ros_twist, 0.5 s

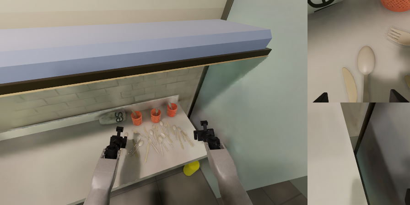R 596 -302 116, 77 -9 -63, 1 -99 16, 90. L 550 296 112, 76 5 -65, -6 -99 -14, 54. Base. Camera 157 61 849, 72 0 -70, 0 -100 0

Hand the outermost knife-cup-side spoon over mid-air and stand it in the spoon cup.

right_twist: {linear: {x: 0.000, y: 0.000, z: 0.000}, angular: {x: 0.00, y: 0.00, z: 0.00}}
right_gripper: {position: 0.089}
left_twist: {linear: {x: -0.046, y: -0.005, z: -0.031}, angular: {x: 0.01, y: 0.10, z: -0.09}}
left_gripper: {position: 0.023}
cmd_vel: {linear: {x: 0.000, y: 0.000}, angular: {z: 0.000}}
